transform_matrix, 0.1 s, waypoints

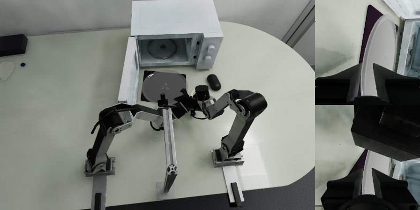R 300 -95 41, 54 63 -56, 44 36 82, 18. L 294 -17 37, 80 6 -59, 59 4 81, 20. Camera -187 34 916, 47 -3 -88, -8 -100 -1
right matrix: -0.721 0.440 0.536 0.300 0.688 0.357 0.632 -0.095 0.087 0.824 -0.560 0.041; gripper: 0.018
left matrix: -0.072 0.591 0.803 0.294 0.997 0.044 0.058 -0.017 -0.001 0.805 -0.593 0.037; gripper: 0.020

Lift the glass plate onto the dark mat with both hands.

right matrix: -0.715 0.474 0.514 0.301 0.698 0.437 0.567 -0.097 0.044 0.764 -0.643 0.025; gripper: 0.020
left matrix: -0.067 0.652 0.756 0.290 0.998 0.050 0.045 -0.021 -0.008 0.757 -0.653 0.027; gripper: 0.017
